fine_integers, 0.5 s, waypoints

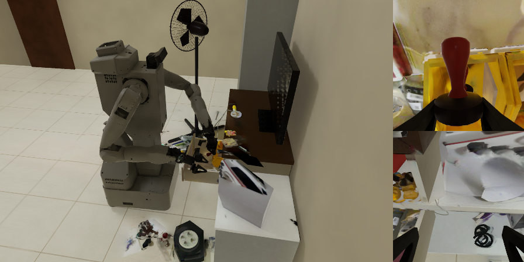R 448 -257 536, 94 -2 -35, -2 -100 1, 89. L 491 34 425, 24 0 -97, 15 99 4, 43. Camera 520 -1475 1641, -9 82 -56, 99 11 0
44846,-25667,53631,25608,-149,17836,8934,49076,3355,42475,2260,28936,328,4255

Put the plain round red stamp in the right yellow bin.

44846,-25667,53631,25608,-149,17836,8934,51734,3966,43746,1447,27938,18,0
